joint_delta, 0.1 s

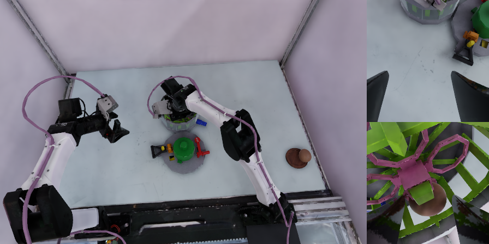R joints 37 137 118 -49 9 -70, 476 -30 63, 41 10 -91, 88 22 42, 60. L joints 5 81 58 -29 49 44, 344 225 177, 48 -72 -50, -83 -55 -1, 83. Camera -91 5 923, 49 -2 -87, -7 -100 -1

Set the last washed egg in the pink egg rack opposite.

R500504508495500499507 L500500500500500500501
